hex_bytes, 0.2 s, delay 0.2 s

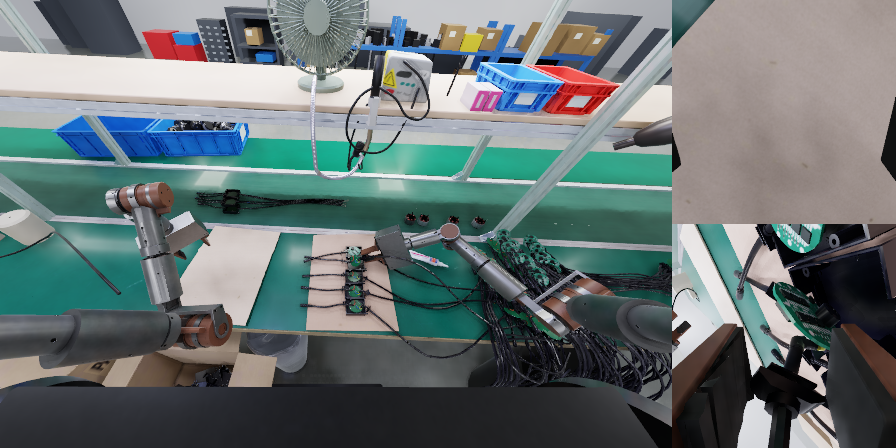R 135 650 442, -86 50 1, 47 80 -37, 26. L -448 595 420, 0 97 26, 79 -16 59, 72. Base. Head 0 49. Camera 720, 3 74 67, 100 -4 0

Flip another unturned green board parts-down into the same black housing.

81782881186A797B11B9A800800800800800800000800800800800800
